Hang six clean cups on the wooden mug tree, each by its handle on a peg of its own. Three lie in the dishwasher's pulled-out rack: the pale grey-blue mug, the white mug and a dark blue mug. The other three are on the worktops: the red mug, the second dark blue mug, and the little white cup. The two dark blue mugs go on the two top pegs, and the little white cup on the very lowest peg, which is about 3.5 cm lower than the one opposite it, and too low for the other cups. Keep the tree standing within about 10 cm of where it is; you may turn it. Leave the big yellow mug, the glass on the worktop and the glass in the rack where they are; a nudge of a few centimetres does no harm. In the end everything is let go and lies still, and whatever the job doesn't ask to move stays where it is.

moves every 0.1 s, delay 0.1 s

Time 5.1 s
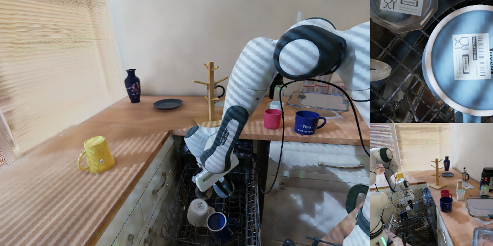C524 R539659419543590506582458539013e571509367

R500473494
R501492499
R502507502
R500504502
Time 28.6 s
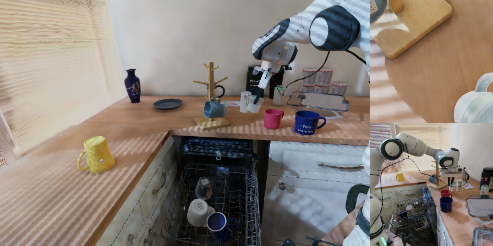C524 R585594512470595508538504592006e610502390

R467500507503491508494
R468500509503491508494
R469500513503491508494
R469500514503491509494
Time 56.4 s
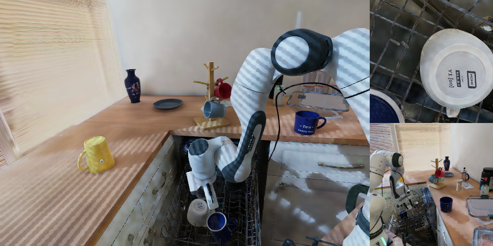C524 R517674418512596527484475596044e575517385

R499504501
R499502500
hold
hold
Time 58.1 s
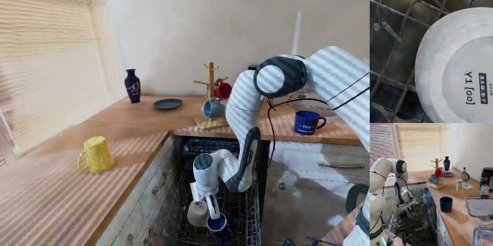C524 R519692423510596526483475595014e570530391

R499488498
R499479496
R500471494
R500471494
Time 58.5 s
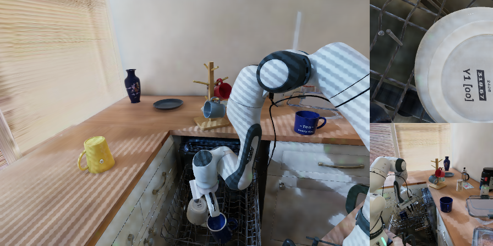C524 R519685422510596527483475595014e572525389

R500471493
R499469493
R499461492
R499456491
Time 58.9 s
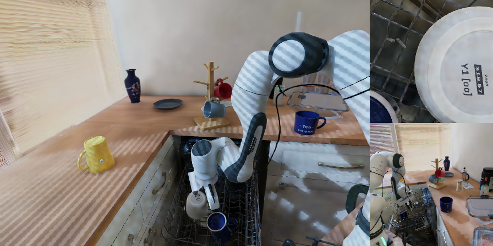C524 R518672419510596527483475595014e577516385

R500472494
R502493497
R501507500
R499503502
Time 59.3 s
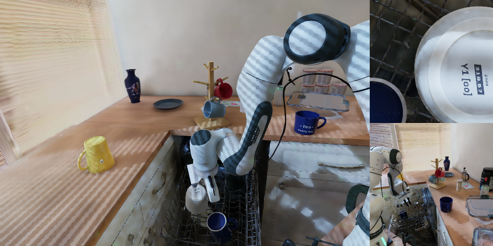C524 R519665417511596526483476596014e581510382

R497497502e498498496
Re498498496
hold
hold
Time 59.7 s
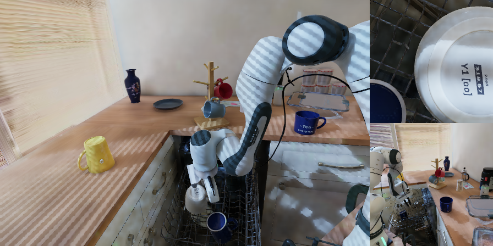C524 R518664417510596527483475595014e580510382

hold
hold
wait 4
R496488502504497498490
R491475503508494495490
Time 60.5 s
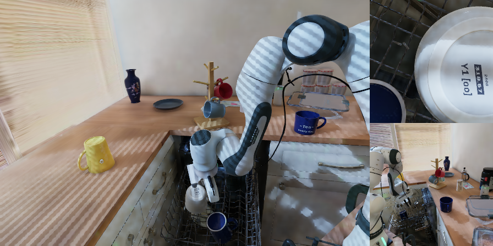C524 R518663418511596528481475595014e580509380

R489463510512492492490
R492461516514492490490
R494462525514493489490
R492462527514493489490
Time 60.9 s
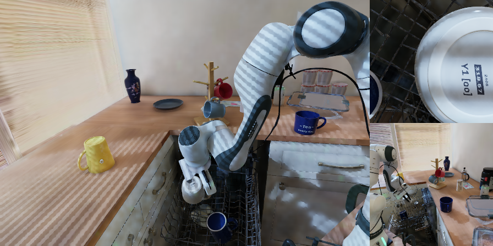C524 R514647424518586547466461585014e580504373

R490461528515493489490
R490461529516493490490
R490461530515494489490
R489460531515494489490
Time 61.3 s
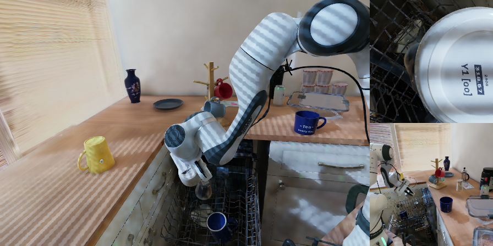C524 R510630436525570566450450571014e579503369

R488460532515494489490
R489461531515494489490
R490461532515494489490
R488460532516494489490
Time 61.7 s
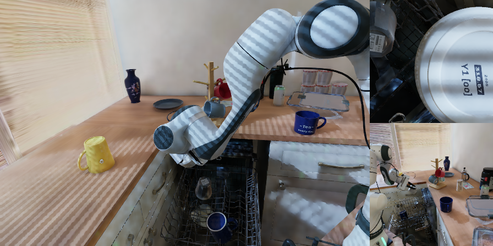C524 R505612448528550582436446555014e576504367

R488461532516495489490
R489461533516495489490
R489460533515495489490
R490460533515494489490
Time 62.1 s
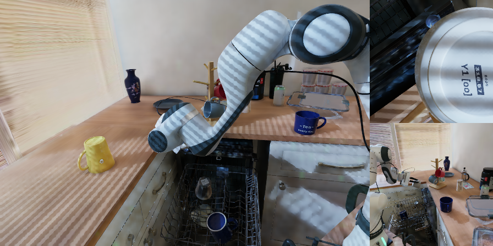C524 R501595461527526593424447537014e573507366

R490460532516494489490
R490460532516495489490
R491460532516495489490
R489460532516495489490
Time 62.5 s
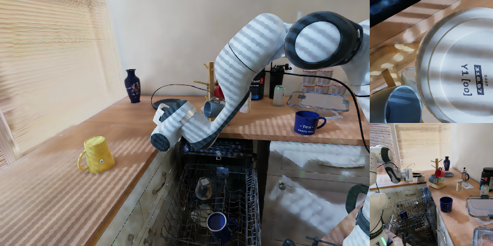C524 R497578474522500597414454520014e571509367

R492461532516494489490
R493462532516495489490
R497463532516495489490e495506503
R500465531516495490490e496506504
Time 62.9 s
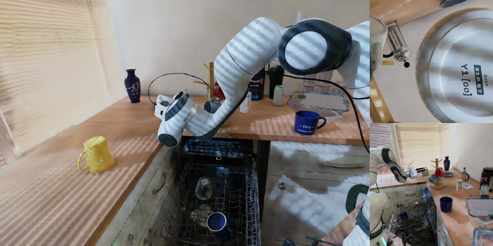C524 R495562488514475596406466505014e570511369

R502478521510496493490
R504491512505498497490
R503497505503499498490
R503496504503498498490
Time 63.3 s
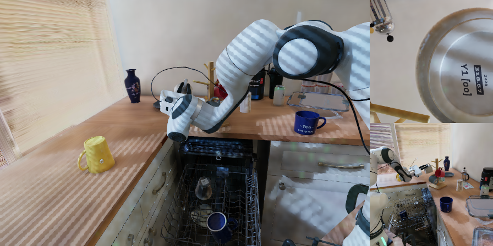C524 R497556494509465593404472499014e570512370

R504496505503498498490
R503496505502499499490
R503496505502499499490
R502497505
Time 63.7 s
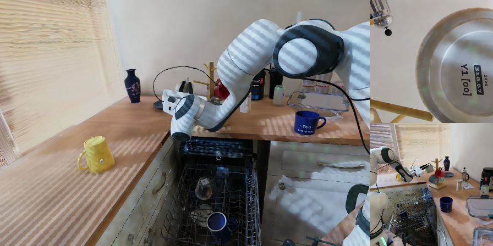C524 R499554496508463593404474497014e570511371

R501498503
hold
R498499499
hold
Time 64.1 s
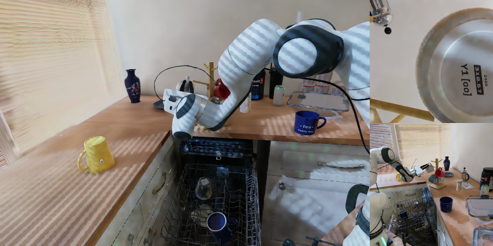C524 R499554496507463592404474497014e571511371

hold
hold
hold
hold
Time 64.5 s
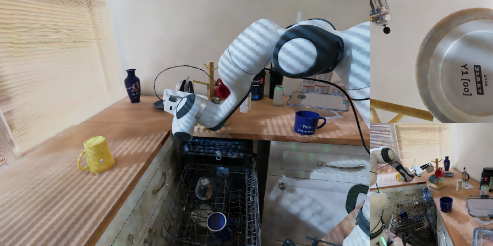C524 R499554496507462592403474496014e571511371

hold
R503500500
R507500500500500499490
R512502502
R515503504
R516505505
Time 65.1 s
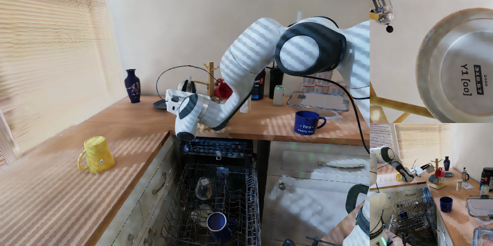C524 R503555497506462592403475496014e572510371

R515505505
R515505504
R514504504
R509503502
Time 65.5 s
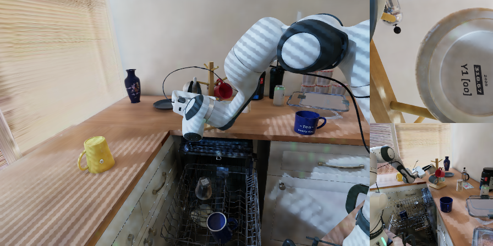C524 R510557499506462592403475496014e574509372

R507502501
R506502501
R508502502
R507501503
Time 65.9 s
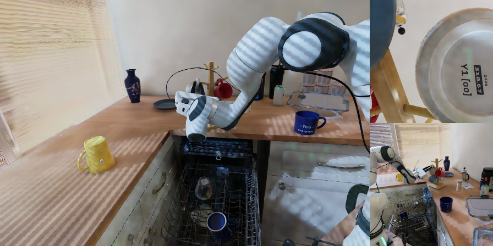C524 R513558500506462592403475496014e575508372

R504501501
R503503501
R502505500
R502504501
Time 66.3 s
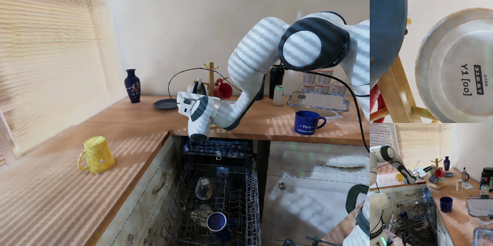C524 R514559500506462592403475496014e575508372

R501503501
hold
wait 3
R499501500500501500520
R499501500500500500520
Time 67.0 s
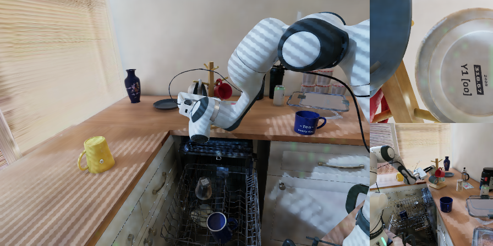C524 R514559501506462592403475496017e575508372

R500501500499500500516
hold
hold
hold
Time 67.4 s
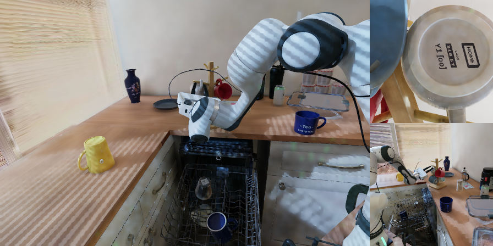C524 R514560501506462592403475496033e575508372

hold
hold
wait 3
R499505489
R498510477
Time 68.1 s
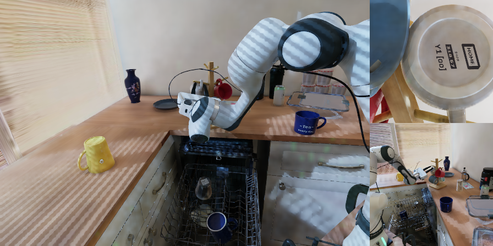C524 R514561498506463593403475496033e574508371

R497512468501501500512
R498512468501501500512
R500513471499501501506
R502515471498501502500
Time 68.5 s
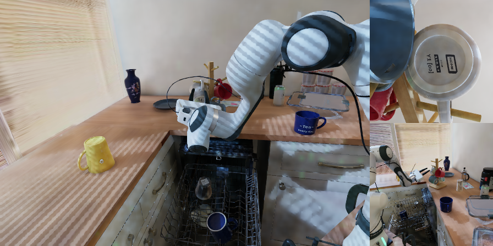C524 R513566487507463593403475497044e574507368

R503516472495503504500
R504519473493504506500
R505520475492505507500
R506521476491505507500
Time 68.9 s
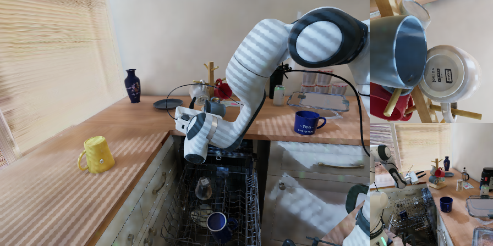C524 R514574475514473595405468505044e574505364

R506523476490506507500
R506522476489506508500
R506523476489507508500
R507523477489506508500
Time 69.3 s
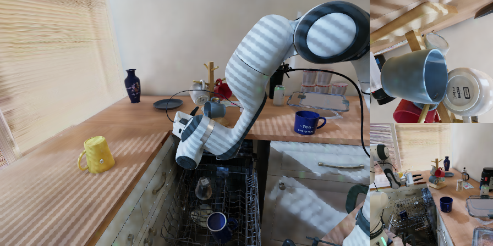C524 R517584464524491597410460519044e575504362

R506524477490506508500
R507523477489507508500
R507524477489507508500
R506523477489507509500
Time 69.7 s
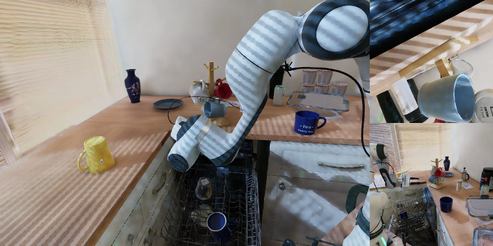C524 R519594454533510594418454534044e576502360

R506524477489507509500
R506524477489507508500
R506524477489507508500
R507524477489507508500
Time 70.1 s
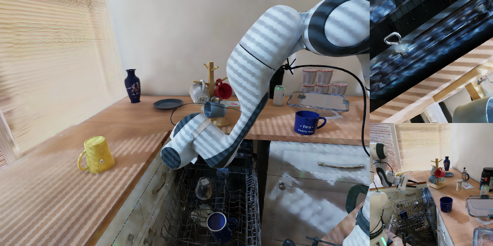C524 R522604444540529587428452550044e577501360

R506524477488507508500
R506524477489507509500
R505524477489508509500
R506524476489507508500
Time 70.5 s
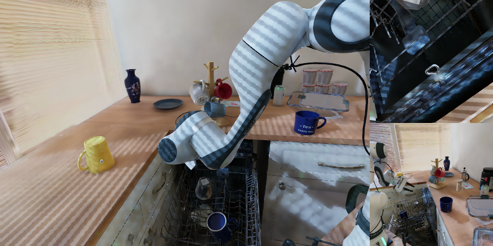C524 R524615434544548576440453565044e579500360

R505524476489507508500
R506523477489507508500
R506524477489508507500
R505524477489508507500
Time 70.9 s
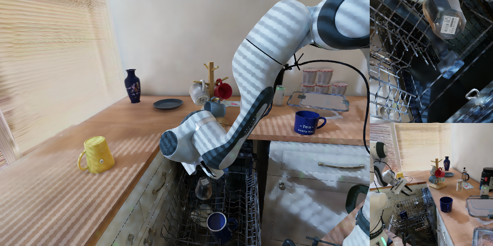C524 R526625423545565561452459578044e581499361

R504525476489508508500
R504525476489508508500
R506524477490508508500
R505524477490508507500
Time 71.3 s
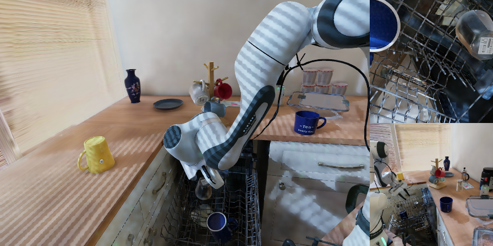C524 R527635413543579545466468589044e582499362

R505525477489507507500
R504525478489507507500
R505527478490508507500
R505527479491508507500
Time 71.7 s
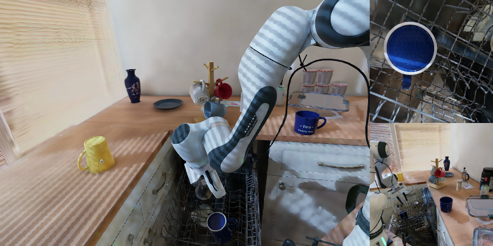C524 R530646403538588527479480596044e583499364

R502516488495504504500
R503514492496503503500
R502516491496504503500
R504520489495504504500
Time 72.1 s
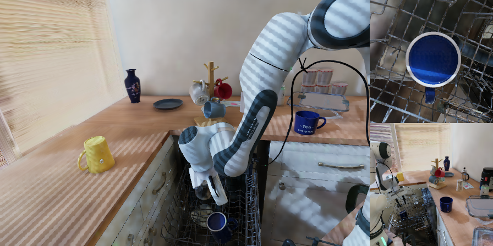C524 R531652398534592518486486598044e582500367

R503513494497502502500
R502508497498502501500
R501509497498502501500
R502511498
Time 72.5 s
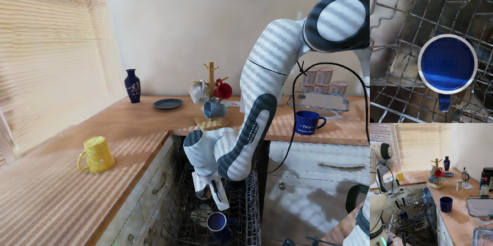C524 R532657395532594514489489599044e581501368

R502510498499501501500
R502507499
R502508500499501501500
R503509500
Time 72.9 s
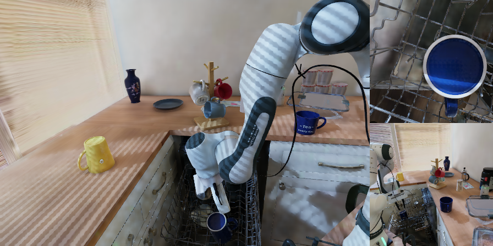C524 R533660394531594512490491599044e580503370

R502508500
R501504500
hold
R500501502
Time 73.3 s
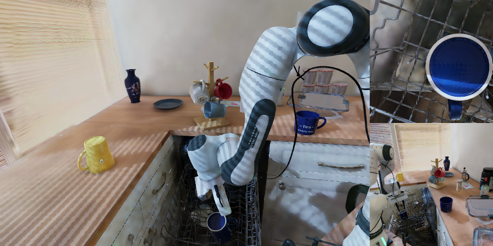C524 R533662394531594511491491599044e580504371

R500501502
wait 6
R503509501500500501500
R507518501500500502500
R509525501
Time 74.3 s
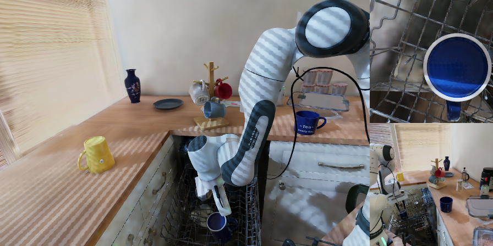C524 R534665395530595511491491599044e578505372

R508523502500500502500
R505519503
R505518503
R505519502
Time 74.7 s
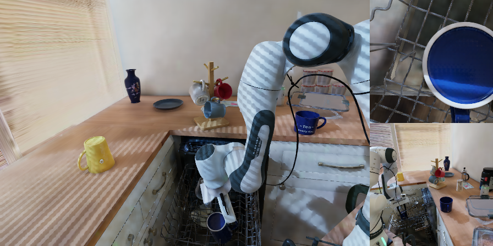C524 R538674395529595511491491599044e575510375

R504519502
R502511501500500501460
R500502501500500501460
R499497501501500500470
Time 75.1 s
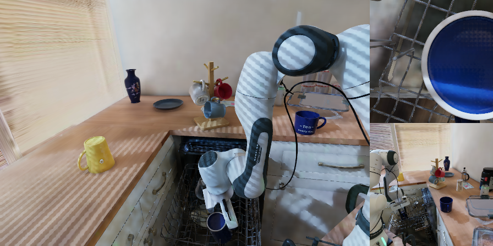C524 R539680396528595511491491599014e572514377

R500498500501500500486
R500498500500500500486
R500498501500500500486
R499488499
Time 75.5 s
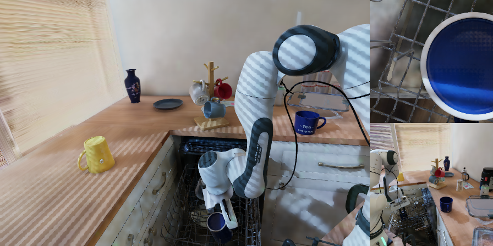C524 R539679396528595512491491599014e573512376

R499478497
R499470495
R500471494
R499471493
